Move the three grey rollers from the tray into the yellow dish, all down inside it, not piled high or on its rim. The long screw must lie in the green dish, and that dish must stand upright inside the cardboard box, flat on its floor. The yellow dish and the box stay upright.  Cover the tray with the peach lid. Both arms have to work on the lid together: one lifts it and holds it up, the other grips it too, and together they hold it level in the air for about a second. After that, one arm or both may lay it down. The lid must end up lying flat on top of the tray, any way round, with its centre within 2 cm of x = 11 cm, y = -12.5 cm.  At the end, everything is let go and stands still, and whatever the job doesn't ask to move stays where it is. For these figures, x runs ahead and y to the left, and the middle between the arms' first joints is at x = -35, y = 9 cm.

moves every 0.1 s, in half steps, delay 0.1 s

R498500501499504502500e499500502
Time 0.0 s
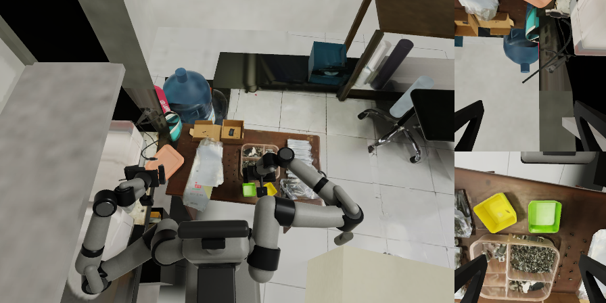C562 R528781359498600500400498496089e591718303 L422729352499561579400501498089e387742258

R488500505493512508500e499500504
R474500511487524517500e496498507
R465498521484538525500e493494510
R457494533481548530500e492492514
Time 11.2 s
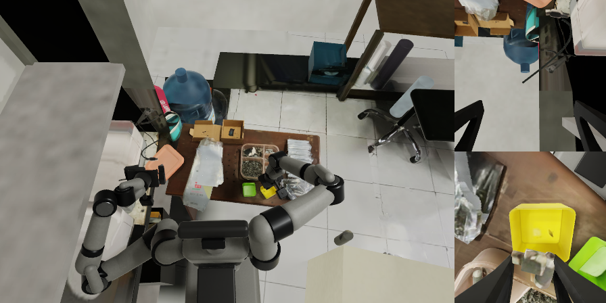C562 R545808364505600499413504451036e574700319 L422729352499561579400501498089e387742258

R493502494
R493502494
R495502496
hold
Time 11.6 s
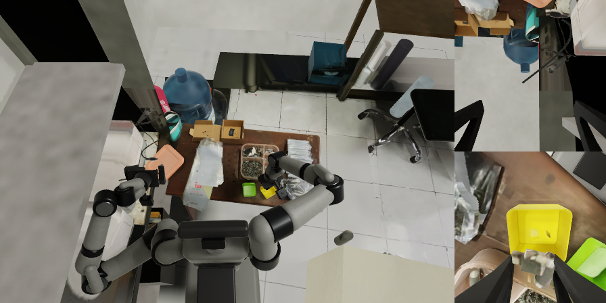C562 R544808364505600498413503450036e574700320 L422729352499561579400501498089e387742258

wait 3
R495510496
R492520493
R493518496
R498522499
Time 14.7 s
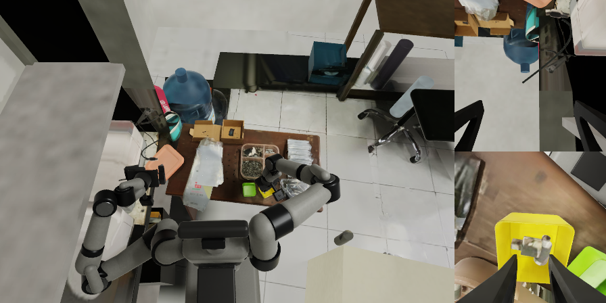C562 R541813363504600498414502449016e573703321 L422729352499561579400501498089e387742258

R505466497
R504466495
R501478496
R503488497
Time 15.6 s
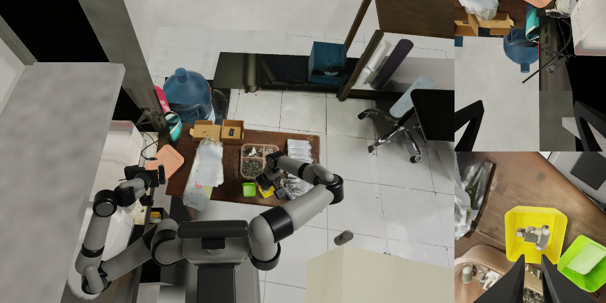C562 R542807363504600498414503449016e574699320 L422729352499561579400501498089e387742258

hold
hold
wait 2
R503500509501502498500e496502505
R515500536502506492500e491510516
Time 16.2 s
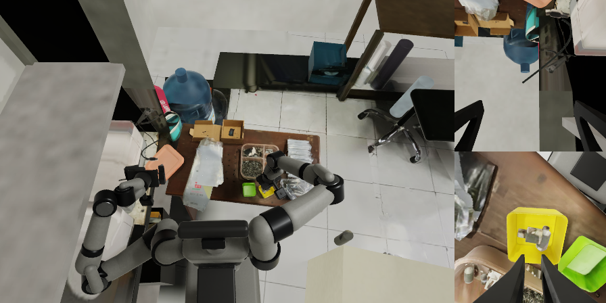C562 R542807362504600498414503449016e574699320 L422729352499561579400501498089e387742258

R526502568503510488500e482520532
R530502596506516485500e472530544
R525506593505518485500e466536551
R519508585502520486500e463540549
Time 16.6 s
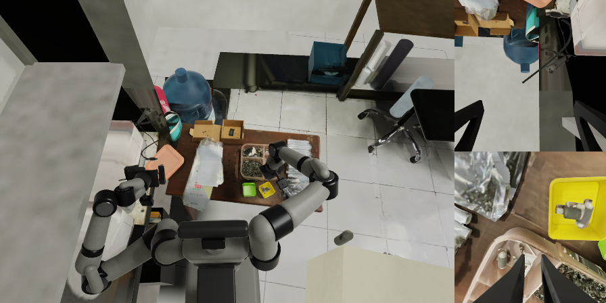C562 R549805377513599500410512458016e571702325 L422729352499561579400501498089e387742258

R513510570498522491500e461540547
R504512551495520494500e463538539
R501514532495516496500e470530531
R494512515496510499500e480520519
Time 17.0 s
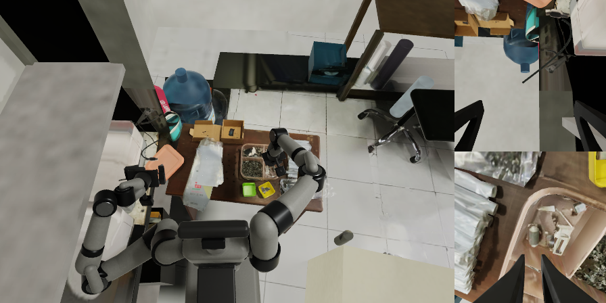C562 R553806391519598498405518473016e564709333 L422729352499561579400501498089e387742258

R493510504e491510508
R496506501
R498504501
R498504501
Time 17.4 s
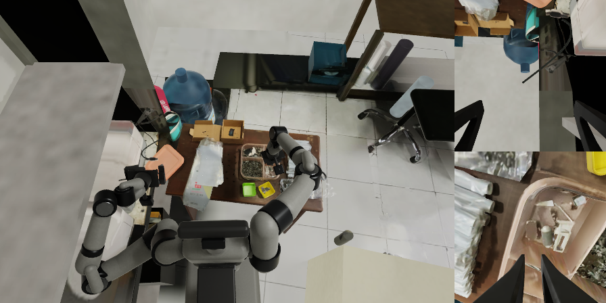C562 R553807392519598496405517476016e562711335 L422729352499561579400501498089e387742258

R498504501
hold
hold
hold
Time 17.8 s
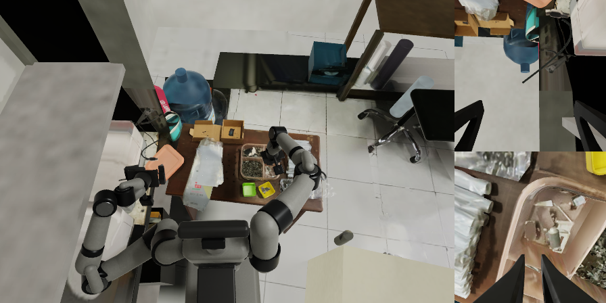C562 R553807392519598496405518476016e562711335 L422729352499561579400501498089e387742258

hold
R499502498504504507515
R497502497506508514515
R494502492509514526508
R498502491510518530500
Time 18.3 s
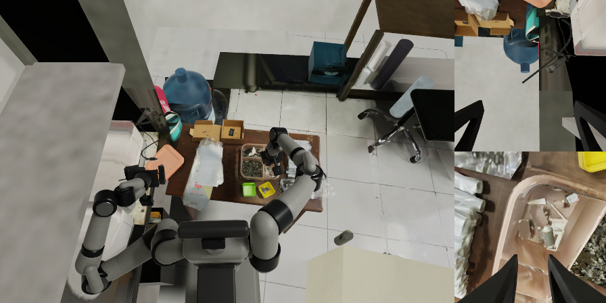C562 R551808392513599498403513478029e564711333 L422729352499561579400501498089e387742258

R501502490510518530500
R497502491512516531500
R494504492512516531500
R498504493510516528500
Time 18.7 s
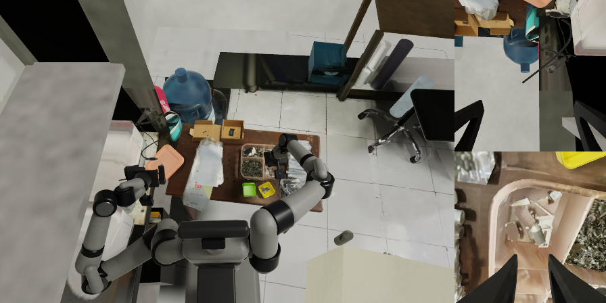C562 R550808391493600505401494489029e572710327 L422729352499561579400501498089e387742258

R499510496505512518500
R495516494503506511500
R489522501502502507500
R491526502
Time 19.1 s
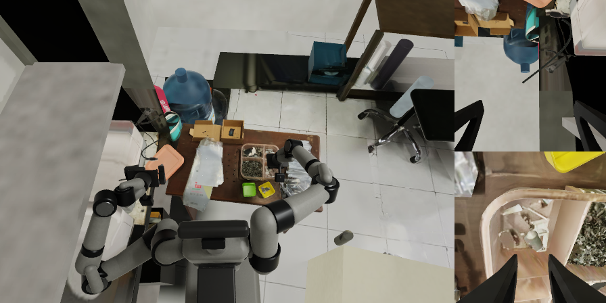C562 R550811390483598509401484495029e575712324 L422729352499561579400501498089e387742258

R493522504
R490518505
R490516505
R492514506
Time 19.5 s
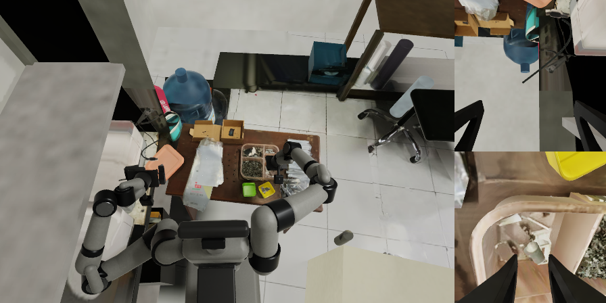C562 R549816389483598509401484495029e574715325 L422729352499561579400501498089e387742258

R494514507
R494512507
R493512504
R493510504
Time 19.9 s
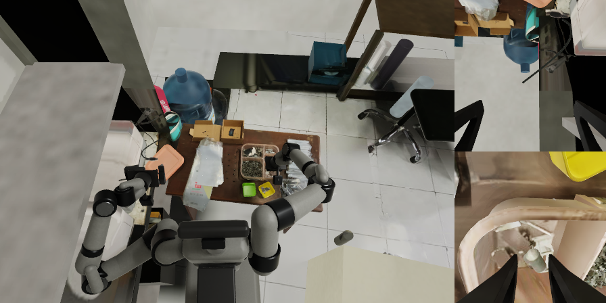C562 R549819390483598509401484495029e574717326 L422729352499561579400501498089e387742258

R494506505
R496504505503500490500
R496506505504502478500
R497504503503500484485
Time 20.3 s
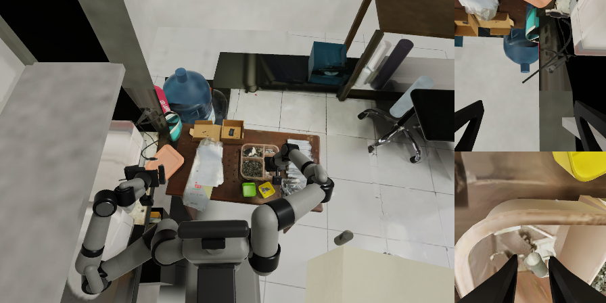C562 R549820390488599510401488496029e573717327 L422729352499561579400501498089e387742258

R493502502501500496485
R494500500499500502492
hold
hold
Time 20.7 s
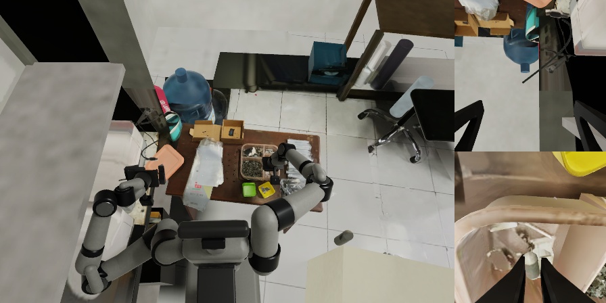C562 R548820391493599510400493496014e572717327 L422729352499561579400501498089e387742258

hold
R498500499500500500486
R498500499500500500486
R499502498500500500491
R499502498500500500491
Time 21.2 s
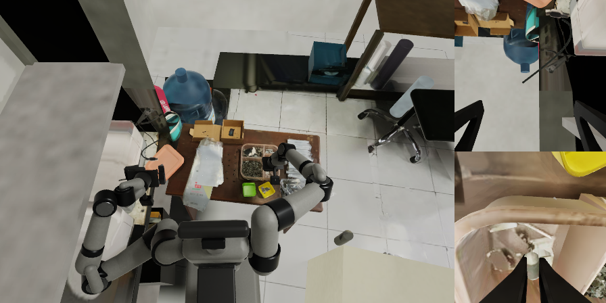C562 R548820391493599510400493496010e572717327 L422729352499561579400501498089e387742258

R500500500500500500491
R502488499
R501476498
R503468497
R512470503
R517472499
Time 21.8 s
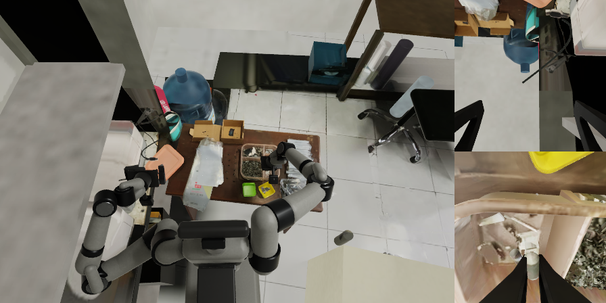C562 R546817391491599511400491496010e573715327 L422729352499561579400501498089e387742258

R514472494
R510466495
R513466498
R513466498
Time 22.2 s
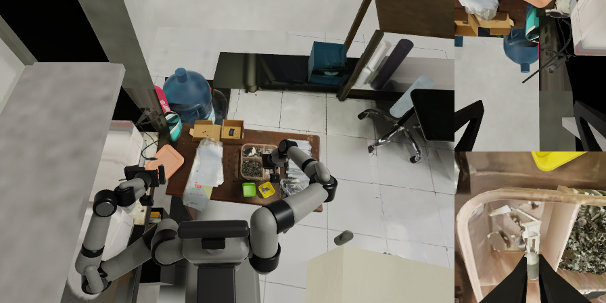C562 R546811390491599511400491496010e574711325 L422729352499561579400501498089e387742258

R512476495
R511486497
R509496497
R509498497
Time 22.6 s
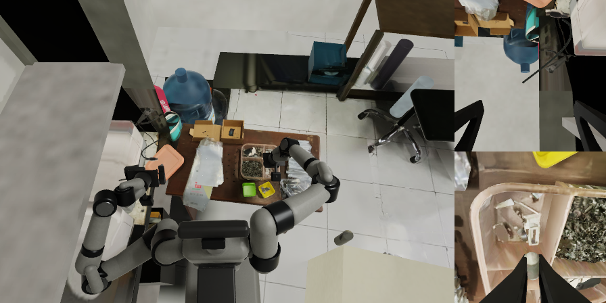C562 R547808390491599511400491496010e575709324 L422729352499561579400501498089e387742258

R509498498
R509498498
R509498498
R508498500
R506498500
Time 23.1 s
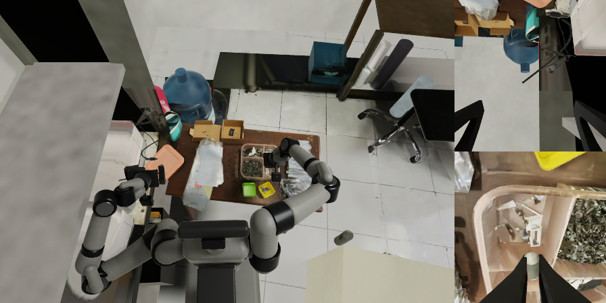C562 R548808390492599510400492496010e575709324 L422729352499561579400501498089e387742258

hold
hold
hold
hold
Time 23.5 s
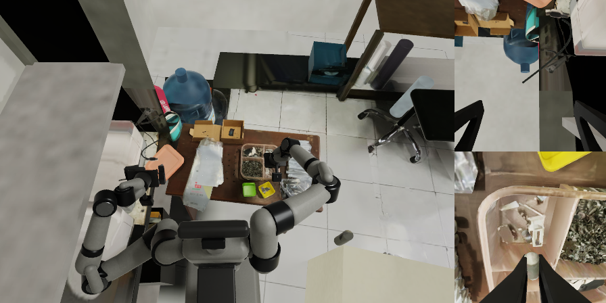C562 R548808390492599510400492496010e575708323 L422729352499561579400501498089e387742258

R495496503504502501491e503496497
R484484506509510505491e508486488
R472470510514522508491e513476479
R469458507516532511491e515466469
R471450500513542512491e518460459
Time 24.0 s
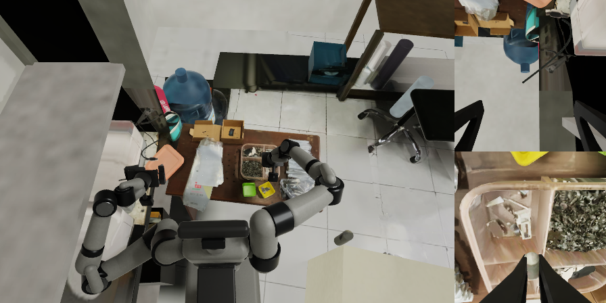C562 R544804390489598517401488506010e577705320 L422729352499561579400501498089e387742258

R481450488507550510491e517458455
R490456476502552509491e516460453
R498466466498548506491e513466456
R501476467494540505491e509474463
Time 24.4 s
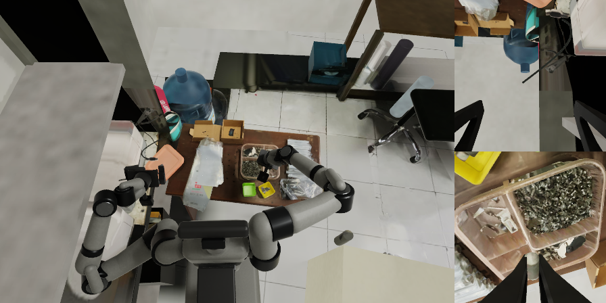C562 R539795386489596524410481538010e580698312 L422729352499561579400501498089e387742258

R504486478495526503491e505484476
R504492495500512500491e503494490
hold
hold
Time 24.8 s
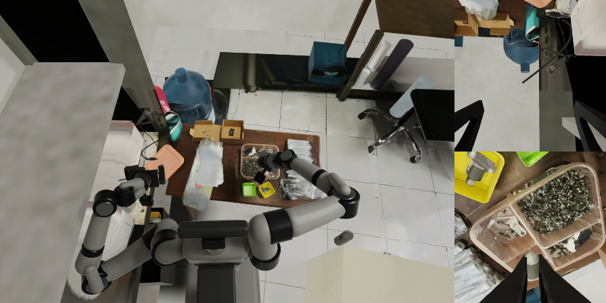C562 R539792382492597523416480551010e581694308 L422729352499561579400501498089e387742258

hold
hold
hold
hold
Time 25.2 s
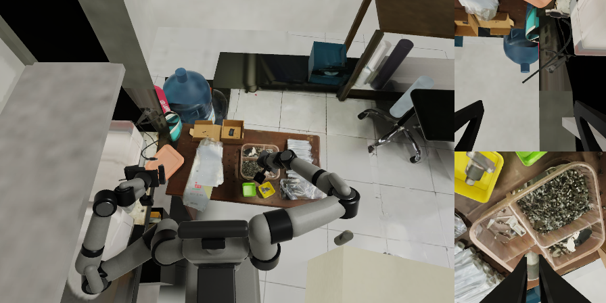C562 R539792383492597524417480552010e581694307 L422729352499561579400501498089e387742258

hold
R502506494498504501491e501502498
R503520484495514503491e502504499
R504538466491528502491e503508497
R506554443485538502491e506512495
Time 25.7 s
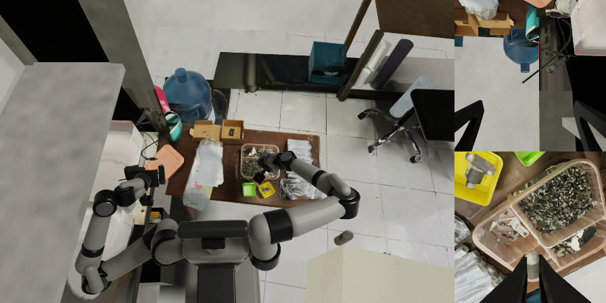C562 R540794381493597523421481558010e581695307 L422729352499561579400501498089e387742258

R510560430479544500491e506514495
R519558422478546496491e506514495
R518552418479540494491e504512495
R513540427480532496491e503510497
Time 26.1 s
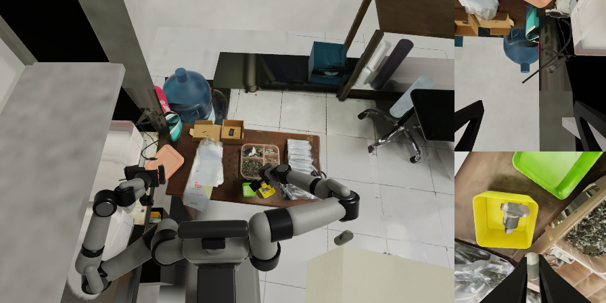C562 R543806367500599511444491582010e582697306 L422729352499561579400501498089e387742258

R509524455487520496491e502506499
R503508482494508498491e500504500
R497502497
hold
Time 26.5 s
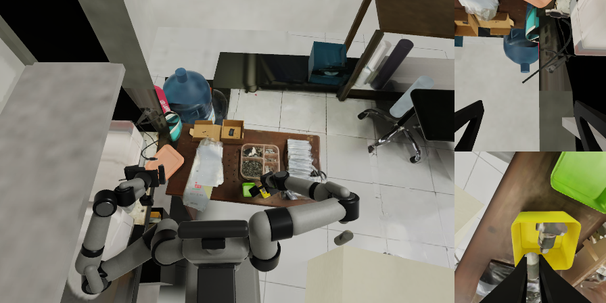C562 R545810359503600502454499589010e582698306 L422729352499561579400501498089e387742258

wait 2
R498510499
R498518499
R496514501
R498514506
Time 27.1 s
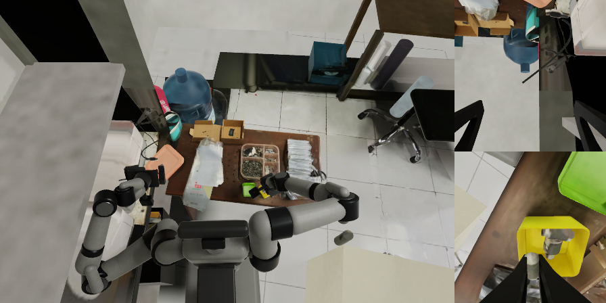C562 R545812357503600500455501589010e582699306 L422729352499561579400501498089e387742258

R493516508
R496516507
R496512507
R497512510
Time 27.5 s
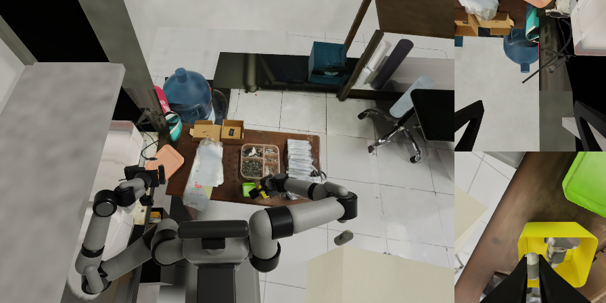C562 R545815356503600500455501589010e582701307 L422729352499561579400501498089e387742258

R497508510
R497504510
R497500510506498500514
R497500510506498500507
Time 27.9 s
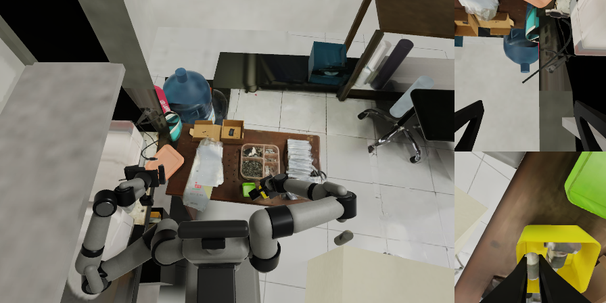C562 R545816356503600500455501589011e582702308 L422729352499561579400501498089e387742258

R498500508
R498500508
R496500505
R497500503
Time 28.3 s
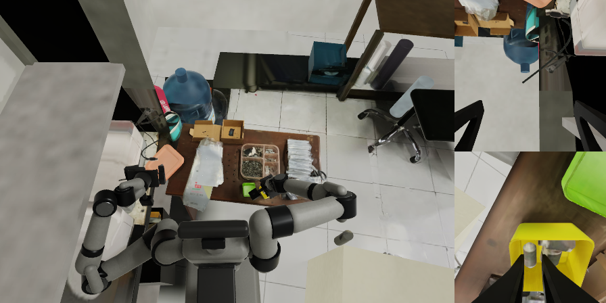C562 R545816357503600502455500589017e582702308 L422729352499561579400501498089e387742258

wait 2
R499490502
R499478502
R502470499498500499495
R501466498498500499495
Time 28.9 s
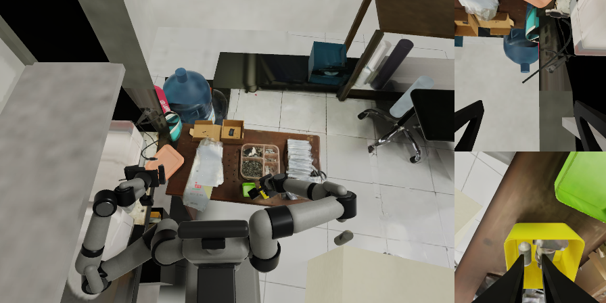C562 R544814358503600503454498589015e582701308 L422729352499561579400501498089e387742258

R507470496
R504482493
R505494491
R503500490
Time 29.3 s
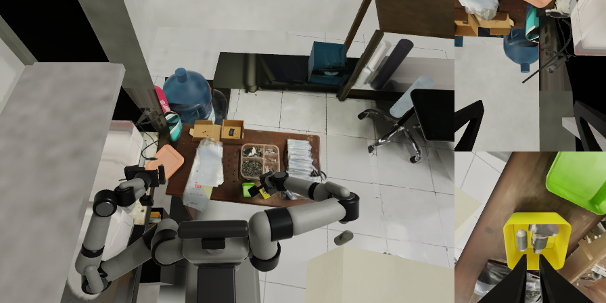C562 R544810359503600505454498589012e582698306 L422729352499561579400501498089e387742258

R503498490
R503498490
R503498490
R502498494
hold
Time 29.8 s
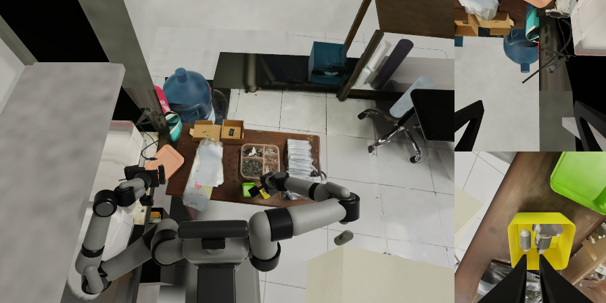C562 R545810358503600503454499589012e582698305 L422729352499561579400501498089e387742258

hold
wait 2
R496500507500498500500e499502504
R484500525502490501500e497510516
R471500550504476501500e493518531
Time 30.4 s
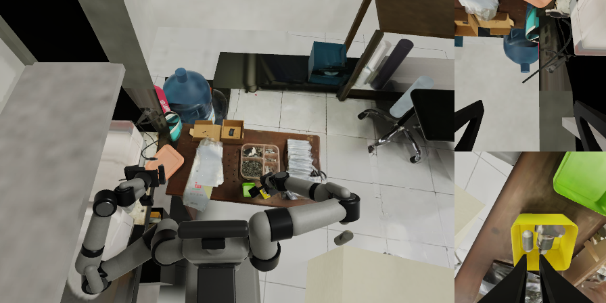C562 R544809358503600502454499589012e582698306 L422729352499561579400501498089e387742258

R455500576508464500500e486530548
R438500590509456498500e481540559
R421498600509450497500e474550567
R413496606510446495500e466558571
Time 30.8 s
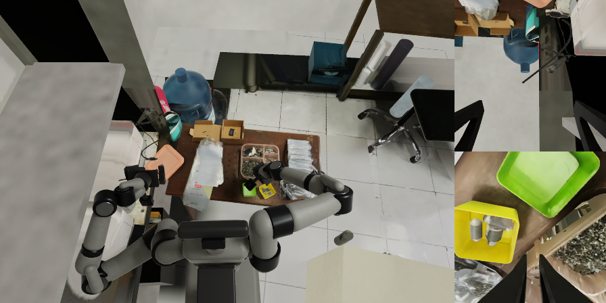C562 R535808374502600508433496574012e580704314 L422729352499561579400501498089e387742258

R408496606510446493500e458566573
R408494606511450491500e450572571
R412492601512454489500e443576565
R420492595510458486500e439578559
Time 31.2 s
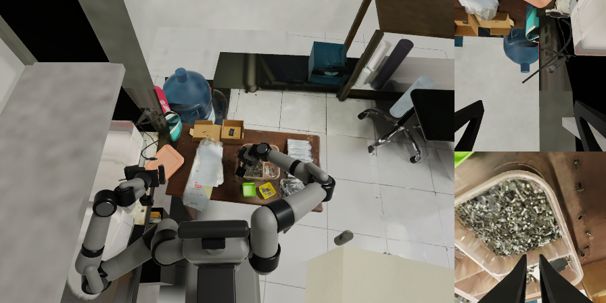C562 R517804400505598519408497540012e570718329 L422729352499561579400501498089e387742258

R433498585508464486500e433578551
R447504574505472485500e431574542
R462512558501480484500e429570535
R471518543498484485500e432566526
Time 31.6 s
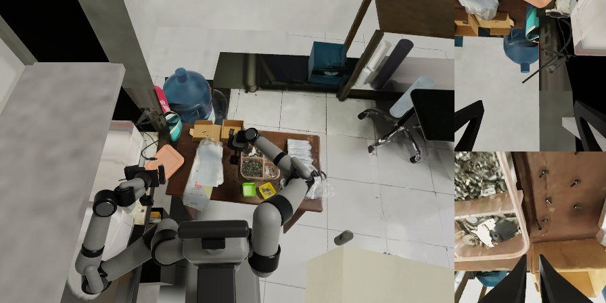C562 R509802417513596525402508520012e557731338 L422729352499561579400501498089e387742258

R480526525494488486500e434560518
R488534511491492487500e440552514
R491538502490494491500e448542508
R493534496490494493500e455534505
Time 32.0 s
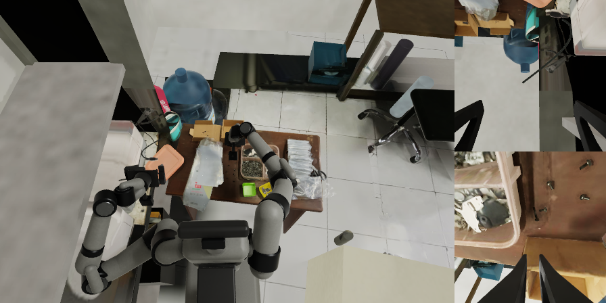C562 R508806421521595523403518514012e547740341 L422729352499561579400501498089e387742258

R494528492491496495500e463524504
R492518493494498498500e477514501
R495510496e487508500
R498504499
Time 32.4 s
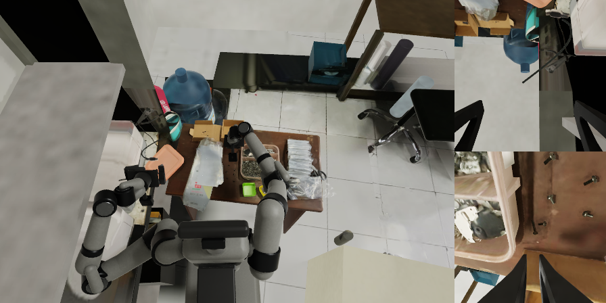C562 R508810420523595519403522510012e542744342 L422729352499561579400501498089e387742258

R498504501
R498504501
R496504501
R496504499
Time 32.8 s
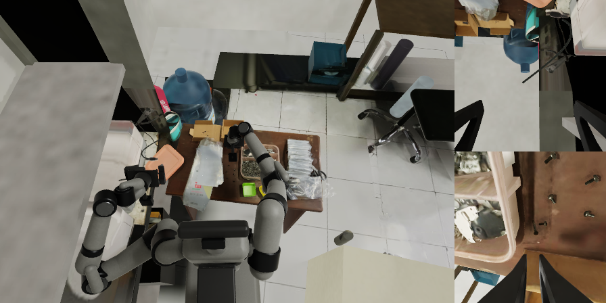C562 R508810420524595519403522510012e542745342 L422729352499561579400501498089e387742258

hold
hold
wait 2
R500504500498502499500
R502508501
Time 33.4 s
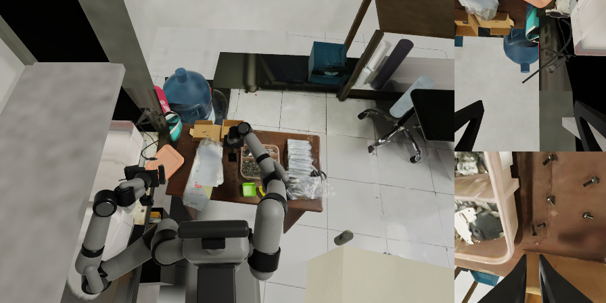C562 R508811420524595518403522510012e541745342 L422729352499561579400501498089e387742258

R499506502498502501500
R497506503e493478510
R495506503498500501500e491476510
R500500506
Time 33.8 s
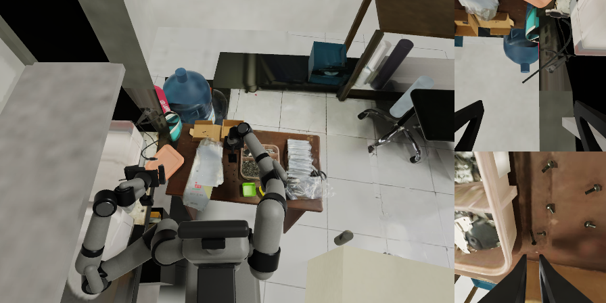C562 R508814419524596515403523510012e540744343 L422729352499561579400501498089e387742258

R500500506499504502500
R497504503497502503500
R495506503
R496502505498502501500
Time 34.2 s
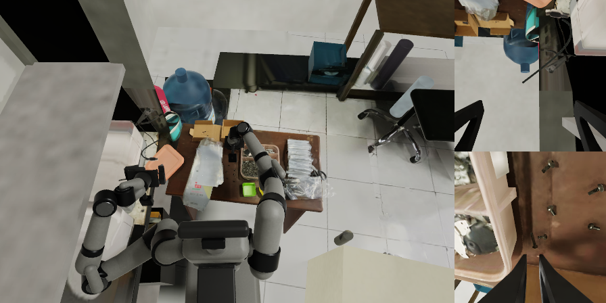C562 R509815419524596513403523512012e538742344 L422729352499561579400501498089e387742258

R494502505
R494502505499502504500
R493500502
hold
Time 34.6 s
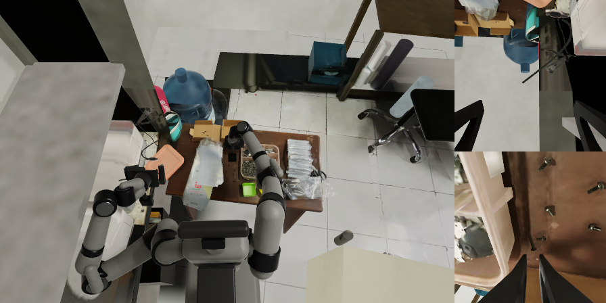C562 R509816420524597511403522514012e535741345 L422729352499561579400501498089e387742258

R498496501e499488504
R498496501e499488504
R497496503
R499498504
